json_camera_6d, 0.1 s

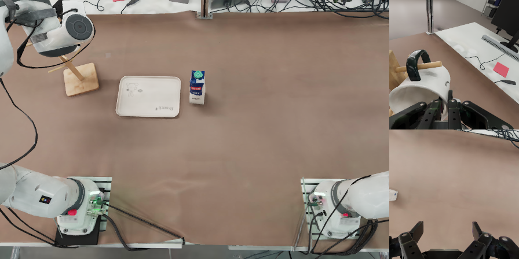R 478 -405 721, -3 32 95, 98 -17 9, 85. L -489 -401 949, -47 -31 82, 64 -77 8, 7. Camera 1037, -2 -33 -94
{"right": {"position": [0.478, -0.405, 0.721], "rotation": [-0.188, -0.934, 0.305, 0.982, -0.168, 0.091], "gripper": 0.085}, "left": {"position": [-0.489, -0.401, 0.949], "rotation": [-0.607, -0.562, -0.561, 0.639, -0.765, 0.075], "gripper": 0.007}}

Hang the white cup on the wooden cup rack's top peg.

{"right": {"position": [0.478, -0.405, 0.721], "rotation": [-0.188, -0.934, 0.305, 0.982, -0.168, 0.091], "gripper": 0.085}, "left": {"position": [-0.486, -0.393, 0.954], "rotation": [-0.616, -0.577, -0.537, 0.637, -0.765, 0.093], "gripper": 0.000}}
